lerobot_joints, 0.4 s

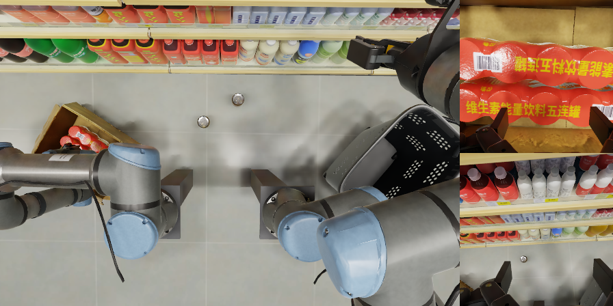R joints -73 -54 -112 -77 82 16, 375 -259 30, 47 -1 -88, -1 -100 0, 88. L joints 1 -192 -88 8 88 -60, 140 646 -955, 4 -2 -100, 51 86 0, 87. Camera 231 -10 503, -6 -2 -100, 1 -100 2
{"right_j1.pos": -72.5, "right_j2.pos": -54.4, "right_j3.pos": -112.2, "right_j4.pos": -76.7, "right_j5.pos": 81.8, "right_j6.pos": 15.7, "right_grip.pos": 100, "left_j1.pos": 0.6, "left_j2.pos": -191.6, "left_j3.pos": -88.0, "left_j4.pos": 8.1, "left_j5.pos": 87.7, "left_j6.pos": -59.8, "left_grip.pos": 100}

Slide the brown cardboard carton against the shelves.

{"right_j1.pos": -72.5, "right_j2.pos": -54.4, "right_j3.pos": -112.2, "right_j4.pos": -76.7, "right_j5.pos": 81.8, "right_j6.pos": 15.7, "right_grip.pos": 100, "left_j1.pos": 3.8, "left_j2.pos": -195.7, "left_j3.pos": -95.5, "left_j4.pos": 12.6, "left_j5.pos": 77.8, "left_j6.pos": -55.4, "left_grip.pos": 100}
